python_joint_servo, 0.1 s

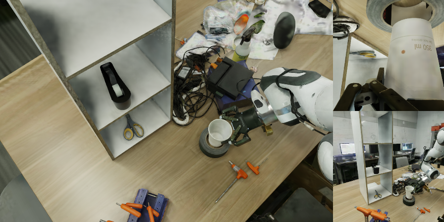R joints -31 43 -6 -109 68 112 -152, 546 -160 138, 36 75 -55, -90 43 -2, 81. Camera 361 236 1115, 35 -28 -89, -63 -78 -1
arm.servo_j([-0.536, 0.745, -0.097, -1.910, 1.194, 1.953, -2.660])
arm.gripper.move(0.081)

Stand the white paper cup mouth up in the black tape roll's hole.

arm.servo_j([-0.543, 0.813, -0.092, -1.851, 1.198, 1.950, -2.668])
arm.gripper.move(0.082)
